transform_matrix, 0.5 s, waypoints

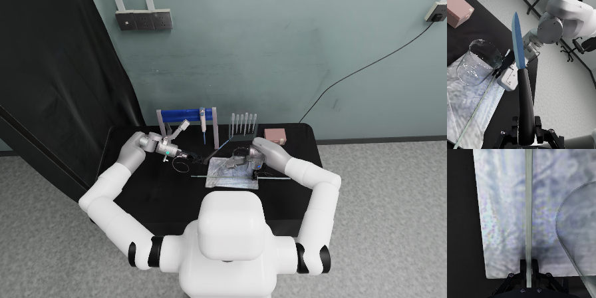R 462 -128 21, 1 0 -100, 100 0 1, 8. L 438 118 221, -9 -91 -40, -71 -22 67, 23. Camera -136 5 1222, 54 2 -84, 3 -100 0
right matrix: -0.002 1.000 0.006 0.462 1.000 0.002 0.004 -0.128 0.004 0.006 -1.000 0.021; gripper: 0.008
left matrix: 0.696 -0.712 -0.095 0.438 -0.349 -0.221 -0.911 0.118 0.627 0.667 -0.402 0.221; gripper: 0.023

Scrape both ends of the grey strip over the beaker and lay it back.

right matrix: -0.002 0.998 0.069 0.455 1.000 0.002 0.002 -0.152 0.002 0.069 -0.998 0.084; gripper: 0.000
left matrix: 0.696 -0.711 -0.095 0.438 -0.349 -0.221 -0.910 0.118 0.627 0.667 -0.403 0.221; gripper: 0.013
